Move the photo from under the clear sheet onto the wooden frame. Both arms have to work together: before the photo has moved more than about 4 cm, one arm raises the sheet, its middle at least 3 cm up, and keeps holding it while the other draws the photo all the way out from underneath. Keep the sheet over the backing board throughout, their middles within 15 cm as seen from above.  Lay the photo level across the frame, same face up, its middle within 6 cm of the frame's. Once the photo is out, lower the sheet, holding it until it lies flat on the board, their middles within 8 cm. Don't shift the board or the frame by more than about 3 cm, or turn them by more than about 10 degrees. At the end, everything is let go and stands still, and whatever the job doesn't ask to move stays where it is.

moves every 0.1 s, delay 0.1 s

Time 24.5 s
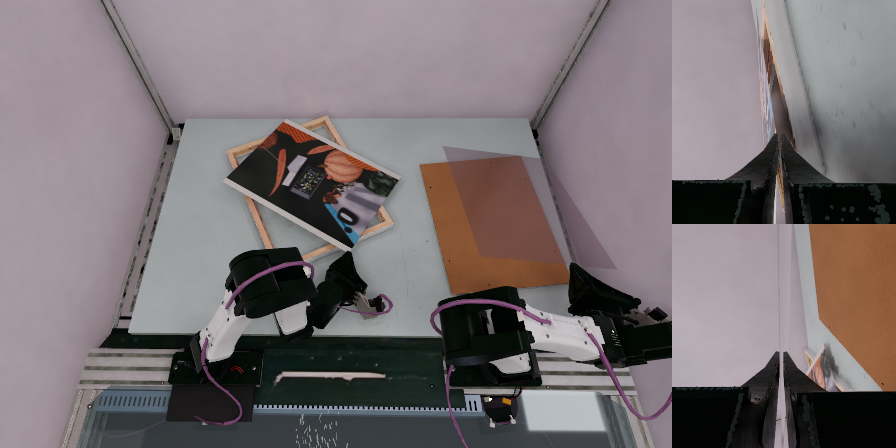C560 R623696337525526593483596478002 L507731360556524579485597481002

L492509500498497503499
L495505500
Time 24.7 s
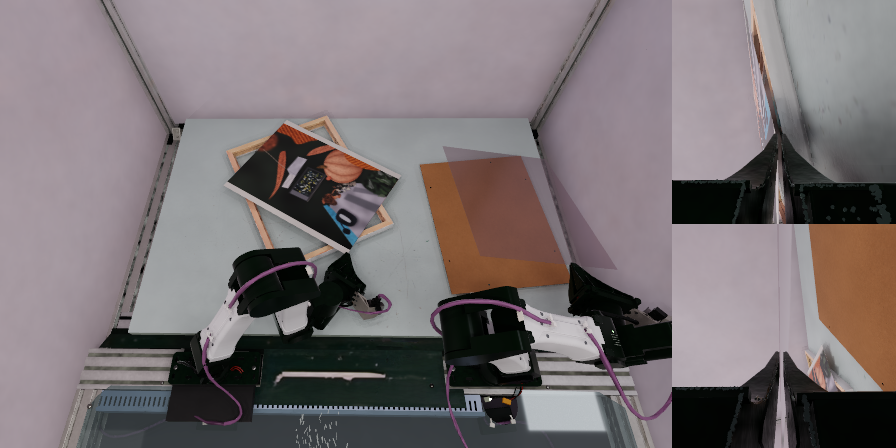C560 R623696337525526593483596478002 L505733360555526580485597479002

L497503500
L498502500
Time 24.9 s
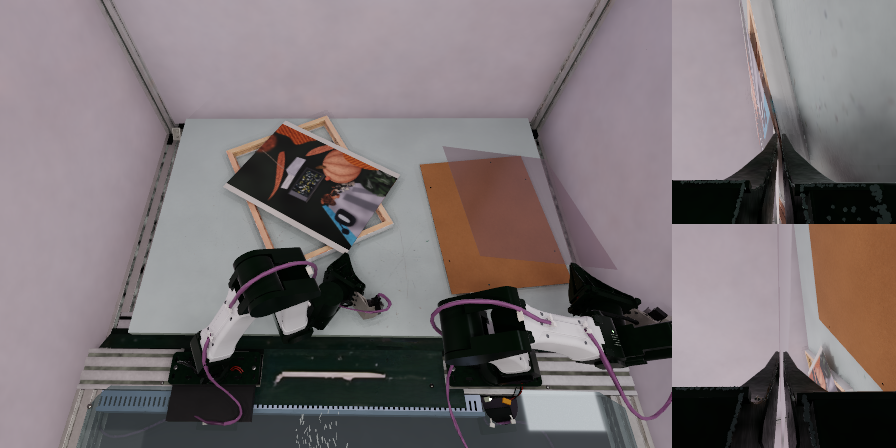C560 R623696337525526593483596478002 L505733361554526580485596478002

L498502499
hold
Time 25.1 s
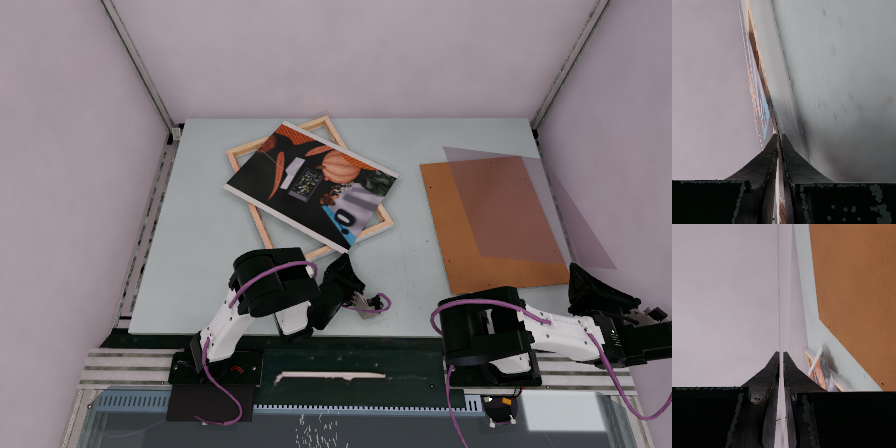C560 R623696337525526593483596478002 L505733361553527580485596478002

hold
hold
R501513501500500497499 L499501499500501501514
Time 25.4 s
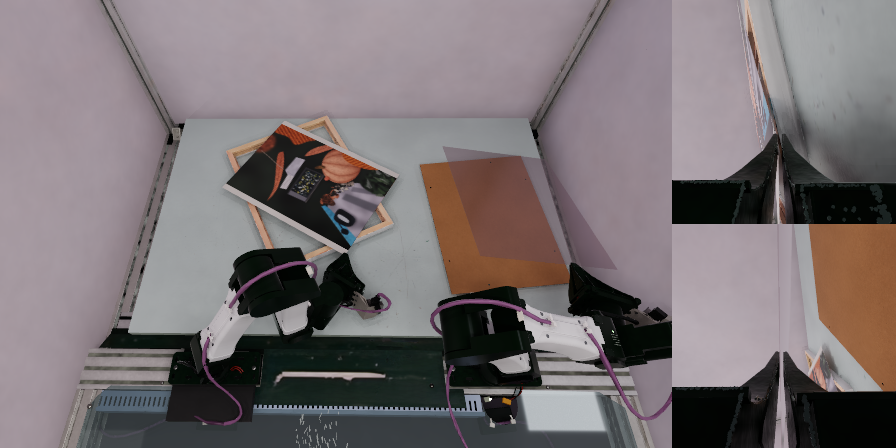C560 R623696337525526593483596478002 L505733361553527580485596478002

R502526503499499494499 L500500499500501501508
R502539503498498491499 L500496496501501500509
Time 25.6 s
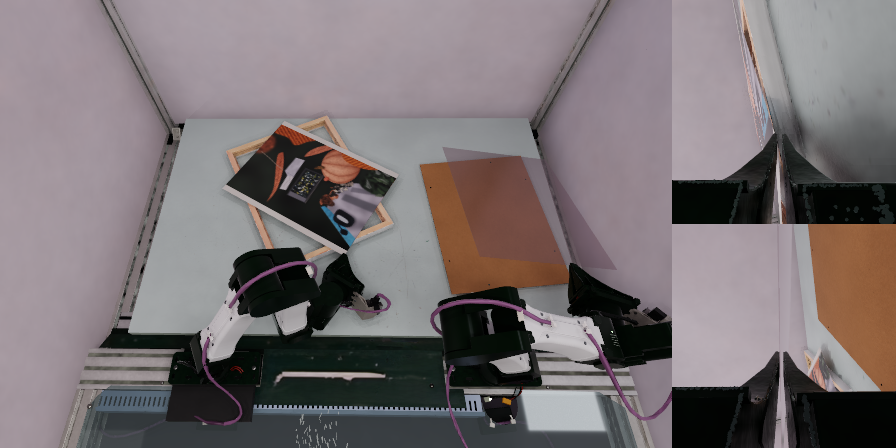C560 R623698337525526593484596478002 L503735360552529580482596477007

R505543502496499488499 L502488493502502497500
R506539502496499485499 L500487490502501497500
